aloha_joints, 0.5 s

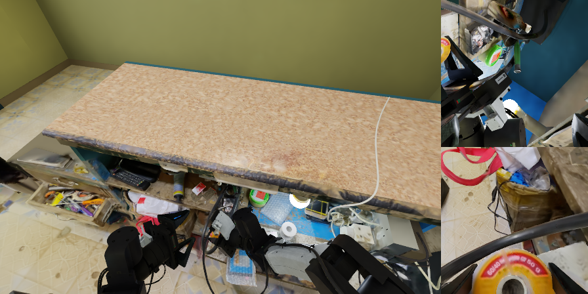R joints 21 107 41 24 -20 -16, 378 -28 11, 54 56 -63, 72 -70 -1, 51. L joints -11 81 43 9 40 -97, 360 52 165, 53 -76 -38, 57 -1 82, 85. Camera 128 22 733, 65 -18 -74, -27 -96 0
[-0.186, 1.421, 0.745, 0.165, 0.701, -1.701, 0.86, 0.359, 1.860, 0.712, 0.424, -0.342, -0.280, 0.52]

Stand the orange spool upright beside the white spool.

[-0.186, 1.421, 0.745, 0.169, 0.701, -1.701, 0.50, 0.340, 1.693, 0.702, 0.287, -0.356, -0.295, 0.46]
